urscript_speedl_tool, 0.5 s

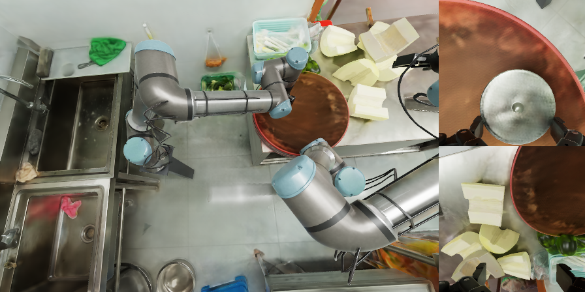R 585 550 406, 9 87 49, -99 1 15, 87. L 236 861 462, 0 100 0, -69 0 72, 85. Camera 980, -7 96 25, 100 7 0

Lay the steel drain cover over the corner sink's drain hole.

speedl(in_tool([0.000, 0.000, 0.000, 0.00, 0.00, 0.00]), a=5) # right
rq_move(0) # right
speedl(in_tool([-0.026, 0.303, -0.028, -0.01, 0.01, -0.40]), a=5) # left
rq_move(56) # left
